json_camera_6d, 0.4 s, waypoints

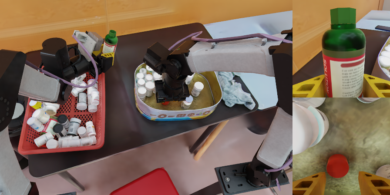R 76 6 715, -4 40 91, 99 -9 8, 38. L -129 -150 675, 66 -50 55, 72 63 -29, 39. Camera 640, 8 -52 -85
{"right": {"position": [0.076, 0.006, 0.715], "rotation": [-0.116, -0.911, 0.396, 0.992, -0.089, 0.084], "gripper": 0.038}, "left": {"position": [-0.129, -0.150, 0.675], "rotation": [0.205, -0.590, -0.781, 0.722, 0.630, -0.286], "gripper": 0.039}}

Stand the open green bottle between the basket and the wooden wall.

{"right": {"position": [0.053, -0.061, 0.643], "rotation": [-0.180, -0.951, 0.250, 0.958, -0.112, 0.263], "gripper": 0.039}, "left": {"position": [-0.129, -0.150, 0.675], "rotation": [0.205, -0.590, -0.781, 0.720, 0.631, -0.288], "gripper": 0.025}}
